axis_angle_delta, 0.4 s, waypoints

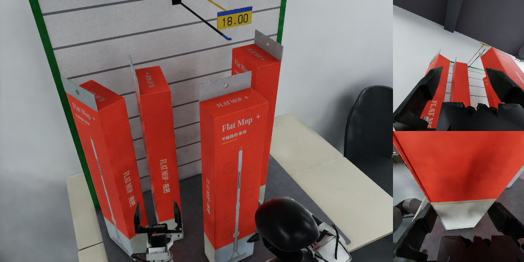R 274 -38 112, 1 97 -25, 100 -2 -1, 82. L 202 258 452, 36 -12 92, -33 -95 0, 82. Camera -360 359 1104, 74 -28 -61, -38 -93 -3

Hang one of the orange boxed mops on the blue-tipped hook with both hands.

right position: -0.1 0.6 -0.6; rotation: -0.31 0.16 0.94 3.2
left position: 0.0 0.0 0.0; rotation: -0.12 -0.87 -0.48 0.1
